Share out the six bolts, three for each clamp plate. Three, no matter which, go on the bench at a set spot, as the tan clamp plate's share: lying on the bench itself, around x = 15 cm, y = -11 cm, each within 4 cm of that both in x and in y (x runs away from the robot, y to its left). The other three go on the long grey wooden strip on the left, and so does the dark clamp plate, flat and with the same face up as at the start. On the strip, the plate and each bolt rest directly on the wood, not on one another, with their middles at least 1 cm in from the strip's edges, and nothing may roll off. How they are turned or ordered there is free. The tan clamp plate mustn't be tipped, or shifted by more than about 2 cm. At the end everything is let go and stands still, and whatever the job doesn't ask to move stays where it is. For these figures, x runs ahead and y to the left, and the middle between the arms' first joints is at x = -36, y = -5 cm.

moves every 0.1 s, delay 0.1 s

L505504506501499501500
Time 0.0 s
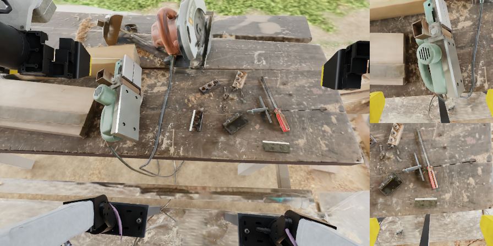C566 R573570299503590543599502490094 L436565310506591542599499489095

L510507512502498501500
L521514522503495501500
L529517530504493501500
L538524539504488501500
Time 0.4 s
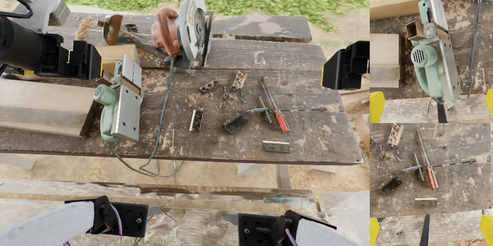C566 R573570299503590543599502490094 L441569312506591541599499489095

L543530546505484500500
L546534549505480500500
L547534550506478500500
L548533550507476500500
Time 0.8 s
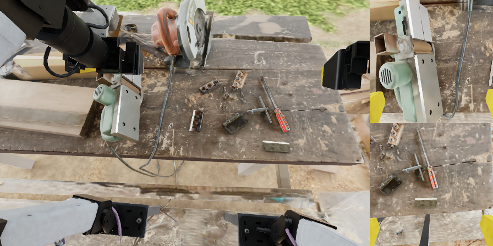C566 R573570299503590543599502490094 L458581323502592540600500496095

L549533548507476499500
L550531546507476499500
L552527545509477499500
L554528541509478500500
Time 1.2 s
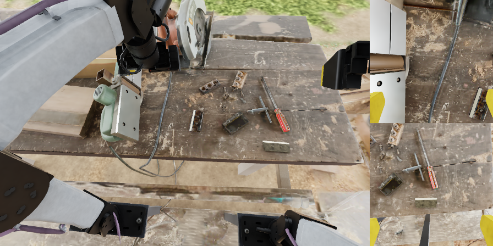C566 R573570299503590543599502490094 L478597337492592539599502515095

L554531535508478500500
L554534528506478501500
L554536523505478501500
L553539516505479502500
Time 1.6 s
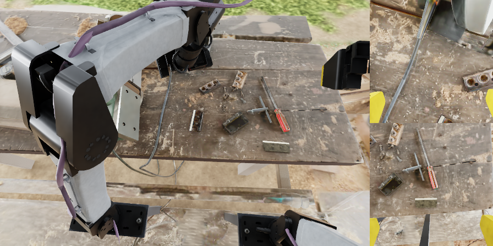C566 R573570299503590543599502490094 L496608346487591540596500530095

L552542509504480503500
L540544504503482503500
L529545502503485503500
L510540499501488503500
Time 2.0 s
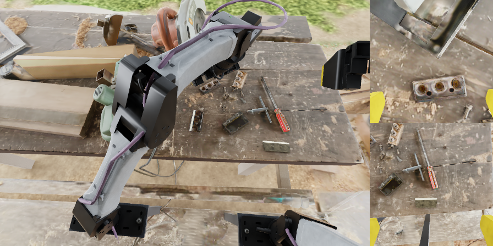C566 R573570299503590543599502490094 L518625350483589541589497545095

L500533500501491504500
L495522501502494504500
L494515501502496504500
L493513501502498504500
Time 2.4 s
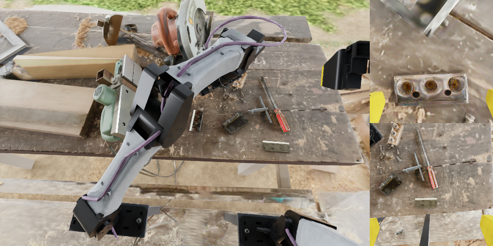C566 R573570299503590543599502490094 L519633350480590540587497550095

L493513500501498504500
L493510500501499504500
L494506501501499504500
L494504500501499504500
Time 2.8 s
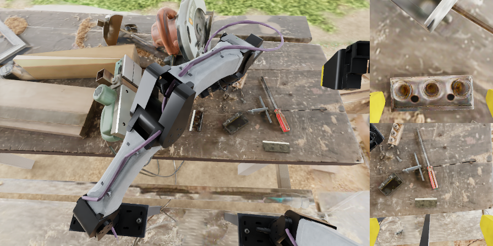C566 R573570299503590543599502490094 L518636349479590540586497551095

L494503500501499504500
L493503500501499504500
L493503500501499505500
L493502499501499505500
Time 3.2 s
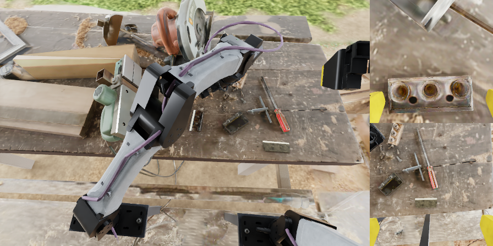C566 R573570299503590543599502490094 L519636350480589540586497551095

L494501500500499504500
L496502499500499503500
L497502499
L499503499
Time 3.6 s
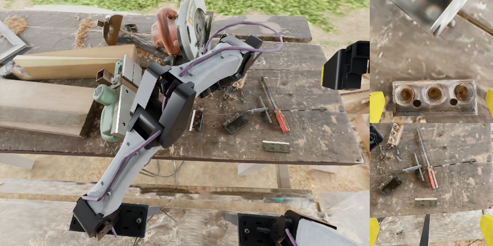C566 R573570299503590543599502490094 L517636350477588541586499551095

L500502499
hold
hold
L502498501
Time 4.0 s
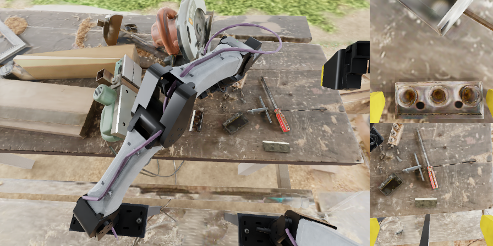C566 R573570299503590543599502490094 L517637350475588540586500552095

L502499500
hold
hold
hold
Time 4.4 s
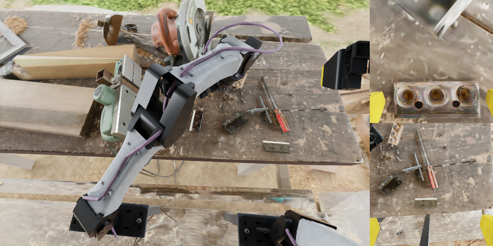C566 R573570299503590543599502490094 L517636350476588541586500552095

L503505501501500499500
L504510503502500498500
L502513502501500499500
L499516499499500500500
L497512498
L496508496498500502500
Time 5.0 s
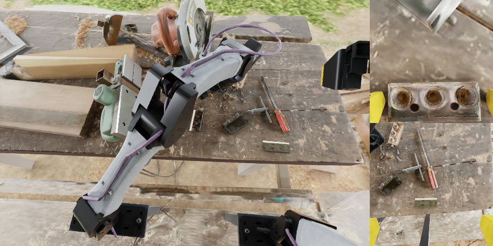C566 R573570299503590543599502490094 L518638350476588541586499552095

L496506497498500501472
L496505496497500501472
L495503495497500502484
L493502492495500503487
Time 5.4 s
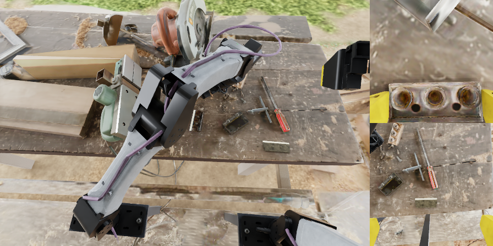C566 R573570299503590543599502490094 L518638350476588542586499552080

L492493491495501504487
L490484489494501504487
L494466496498502500490
L498449504502503495490
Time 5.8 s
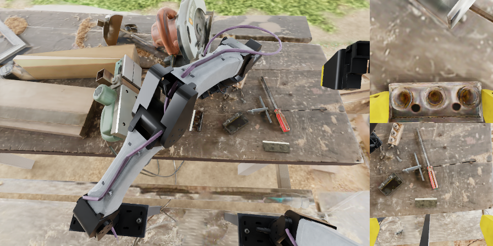C566 R573570299503590543599502490094 L516637348473588539585504552080

L485434507505505492490
L471419507507508489490
L451413501506510490490
L441416500505511491490
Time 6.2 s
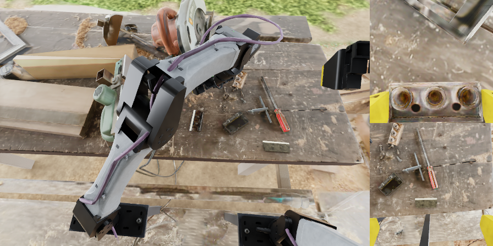C566 R573570299503590543599502490094 L510625346476589539588503548080

L438430497504513493490
L439444493502515495490
L439455490501517495490
L438457491502518494490
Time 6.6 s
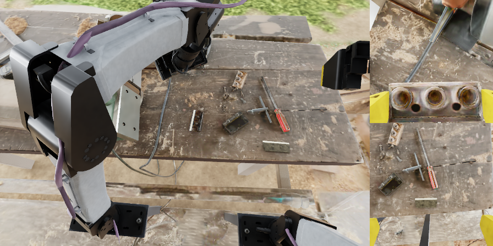C566 R573570299503590543599502490094 L485604343483589541592498540080

L435461492504519494490
L434464492506520493490
L434473491506521494490
L435479491506522494490
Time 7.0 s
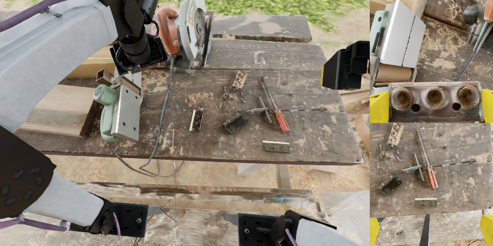C566 R573570299503590543599502490094 L462596340490590542595496532080

R497506506 L436484490507522495490
R494513512500498499500 L436487489507523496490
R488527521499496500500 L436487489508523497490
R484537527497493500500 L435486490509523497490
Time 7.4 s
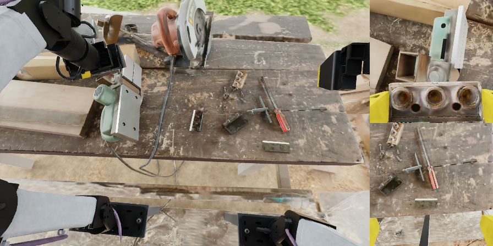C566 R571572300503591542600501491094 L436595334498591540597493522080

R479548536495490500486 L434488492510522498490
R476554542494488499486 L433489492511522500490
R473559545494486499462 L432497495511522502490
R472560545494485498469 L430503499511522503490
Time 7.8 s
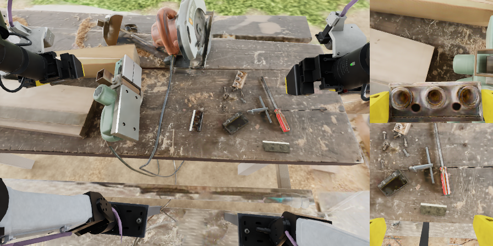C566 R564589309497595532600502503074 L409596329503590543599491513080

R472560545494485498464 L430513500511522504490
R471560544494484497480 L431518501511521505490
R472562542494483497489 L432524502511520506490
R472562541494483496500 L431527504512519508490
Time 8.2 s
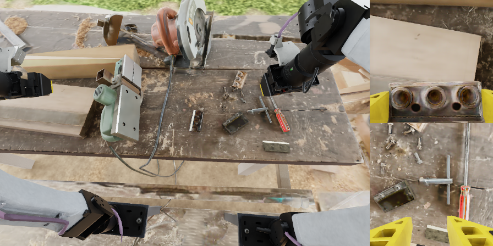C566 R553613322494598518598503521032 L381607324508591541600491500080

R478556535496485496500 L439529506512516509490
R482549532499486497500 L448530507512514510490
R489538521501490498500 L468525509511511508490
R494531515502494499500 L481519511510509506490
